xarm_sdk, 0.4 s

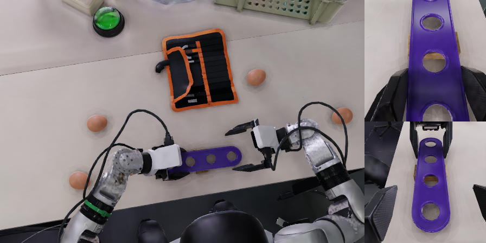R 225 -101 63, 0 93 -37, 100 0 -1, 81. L 225 17 20, -2 -81 -59, -100 2 1, 52. Camera 68 50 933, 28 -5 -96, -17 -99 0
right.set_servo_cartesian([224.7, -100.6, 63.1, -177.8, -68.1, 87.8])
right.set_gripper_position(849)
left.set_servo_cartesian([225.1, 17.0, 20.0, 179.2, -54.1, -90.6])
left.set_gripper_position(543)

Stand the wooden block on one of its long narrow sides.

right.set_servo_cartesian([223.5, -91.6, 73.2, -177.9, -68.2, 87.7])
left.set_servo_cartesian([225.0, 41.3, 45.6, 178.3, -54.5, -90.3])
left.set_gripper_position(468)
